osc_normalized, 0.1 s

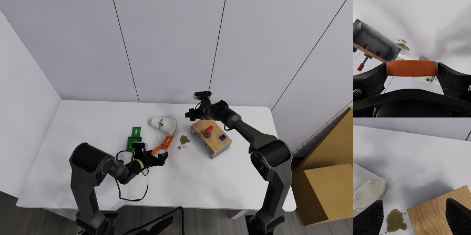R 457 -91 165, 50 22 -83, 20 -97 -14, 67. L 299 93 73, 62 -57 -54, 35 81 -47, 82. Camera -116 30 977, 56 -2 -83, -2 -100 1

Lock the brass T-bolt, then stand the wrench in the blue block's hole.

[-0.037, -0.031, 0.009, -0.070, 0.042, 0.080, -0.35, 0.007, -0.034, -0.013, 0.047, -0.048, -0.090, 0.18]
